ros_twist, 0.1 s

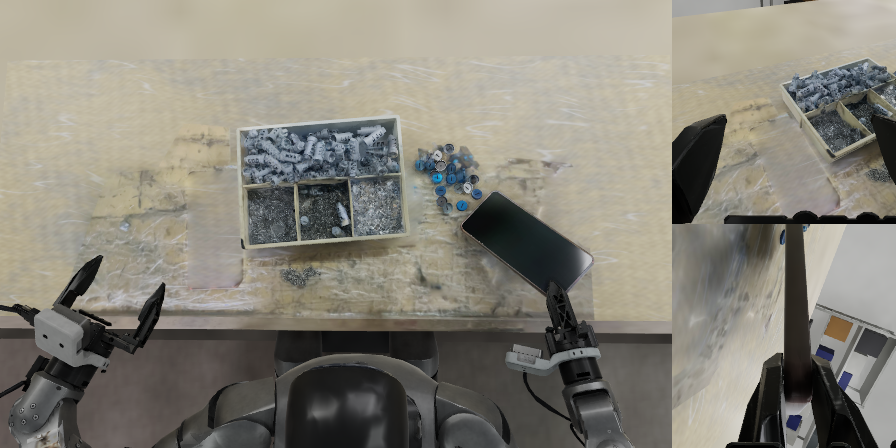R 154 -286 89, 93 13 -34, 29 30 91, 13. L 164 277 227, 88 -37 -29, -38 -93 3, 82. Camera 151 4 860, 13 3 -99, 1 -100 -3

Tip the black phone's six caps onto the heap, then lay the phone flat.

right_twist: {linear: {x: -0.018, y: -0.014, z: -0.001}, angular: {x: 0.04, y: -0.09, z: -0.10}}
right_gripper: {position: 0.000}
left_twist: {linear: {x: 0.000, y: 0.000, z: 0.000}, angular: {x: 0.00, y: 0.00, z: 0.00}}
left_gripper: {position: 0.082}
